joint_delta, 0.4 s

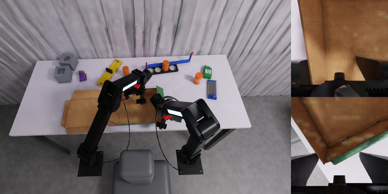R joints 30 94 39 -26 13 139, 253 -146 65, 26 -11 -96, 90 -32 29, 83. L joints -33 148 115 -58 -1 -125, 407 -7 15, 1 0 -100, -100 -4 -1, 73. Camera -159 -43 1004, 50 1 -87, -1 -100 -2

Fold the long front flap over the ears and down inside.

R545499503522511484489 L497511495509501499497
